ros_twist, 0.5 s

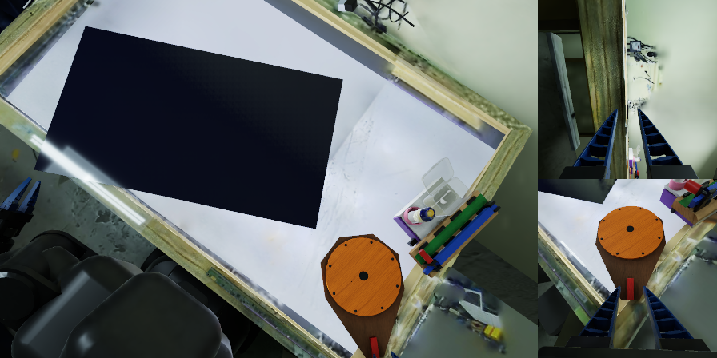R 228 -457 69, 45 43 -78, 68 -73 0, 39. L 30 518 2, 98 19 0, 0 0 100, 34. Camera 249 -66 927, 18 9 -98, 60 -80 4

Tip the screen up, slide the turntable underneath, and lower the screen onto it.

right_twist: {linear: {x: -0.001, y: 0.003, z: -0.048}, angular: {x: 0.00, y: 0.00, z: 0.00}}
right_gripper: {position: 0.040}
left_twist: {linear: {x: 0.031, y: 0.014, z: 0.000}, angular: {x: 0.00, y: 0.00, z: -0.09}}
left_gripper: {position: 0.035}
